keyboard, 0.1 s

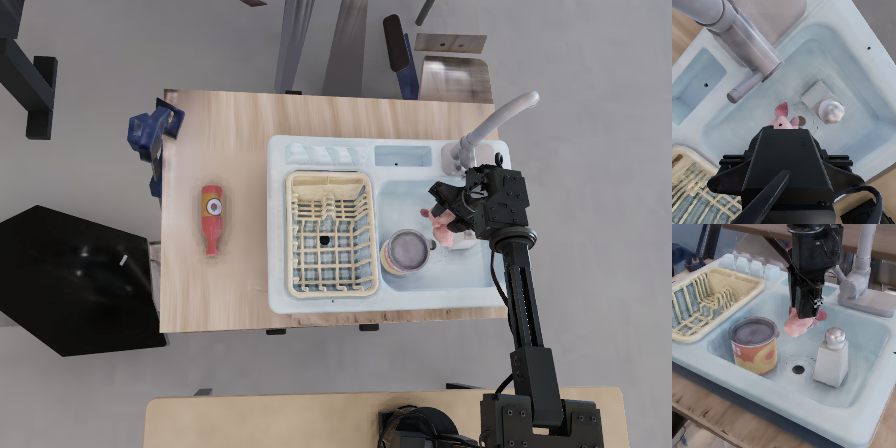R 285 668 183, 0 100 2, 77 1 -64, 20. Camera 759, 17 96 23, 98 -18 0

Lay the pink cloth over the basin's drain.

> f6 e1 x7
